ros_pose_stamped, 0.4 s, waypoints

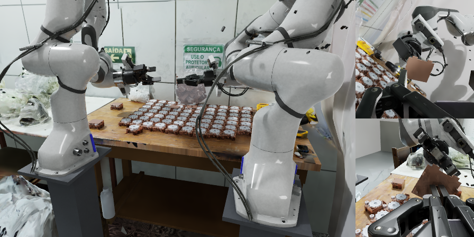R 471 82 202, -29 95 -8, 95 30 7, 8. L 455 183 233, 16 -98 12, -76 -4 65, 89. Camera -654 -278 450, 89 29 -35, 31 -95 0
right_pose: {position: {x: 0.4708, y: 0.0825, z: 0.2020}, orientation: {x: -0.414, y: -0.605, z: -0.425, w: 0.531}}
right_gripper: {position: 0.0079}
left_pose: {position: {x: 0.4551, y: 0.1834, z: 0.2330}, orientation: {x: 0.622, y: -0.226, z: 0.364, w: 0.655}}
left_gripper: {position: 0.0886}

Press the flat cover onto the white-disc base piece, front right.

right_pose: {position: {x: 0.4521, y: 0.0745, z: 0.2292}, orientation: {x: -0.540, y: -0.402, z: -0.443, w: 0.592}}
right_gripper: {position: 0.0000}
left_pose: {position: {x: 0.4582, y: 0.1050, z: 0.2422}, orientation: {x: 0.644, y: -0.197, z: 0.345, w: 0.654}}
left_gripper: {position: 0.0884}
